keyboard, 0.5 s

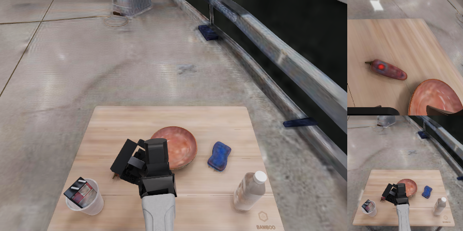R -95 609 311, -51 61 61, 47 -40 79, 74. Camera 741, 0 75 66, 100 1 0

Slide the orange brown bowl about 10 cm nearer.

> d12 f19 w13 k1 e1 l2 x23
